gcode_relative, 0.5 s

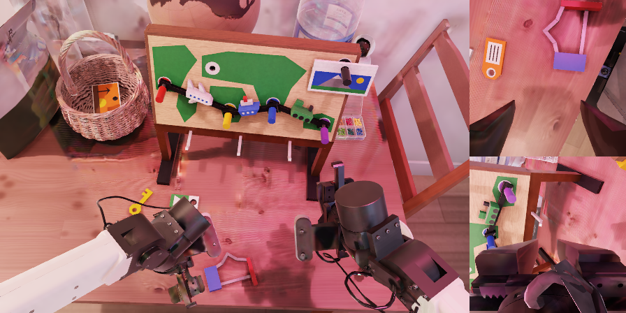R 309 -173 225, 77 15 -62, -60 -13 -79, 23. L 218 73 99, 17 -17 -97, -93 -36 -10, 67. Camera 0 4 849, 52 -3 -85, -1 -100 3

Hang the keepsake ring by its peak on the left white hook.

T1 G91 G1 X-11.8 Y-22.9 Z-5.7 A2.6 B4.3 C3.2 S24.7
T2 G91 G1 X-2.7 Y-30.1 Z-25.5 A5.6 B6.1 C-2.8 S68.0
